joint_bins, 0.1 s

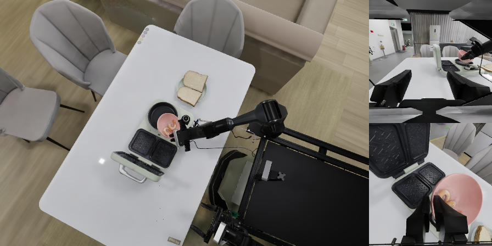R joints 40 110 -83 -27 18 14, 446 20 155, 68 36 -64, 62 -75 23, 5. L joints 0 -1 3 5 4 -4, 184 286 193, 100 -3 -3, -3 -100 -4, 83. Camera 301 187 1202, 12 -24 -96, -90 -44 0

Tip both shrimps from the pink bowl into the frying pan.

128 128 128 129 127 127 0 128 128 128 128 128 128 255
